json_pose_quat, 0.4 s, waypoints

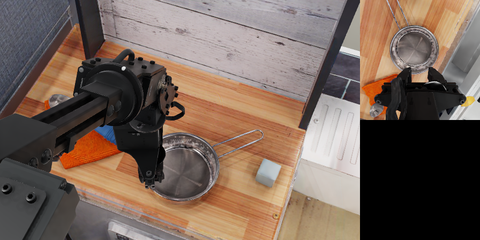R 239 13 67, -2 -1 -100, -90 -43 2, 31. Camera -1 -129 601, 48 21 -85, 40 -91 0
{"arm": {"position": [0.239, 0.013, 0.067], "rotation": [0.010, 0.846, -0.534, -0.007], "gripper": 0.031}}

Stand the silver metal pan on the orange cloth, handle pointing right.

{"arm": {"position": [0.222, -0.037, 0.055], "rotation": [0.004, 0.884, -0.467, -0.004], "gripper": 0.030}}
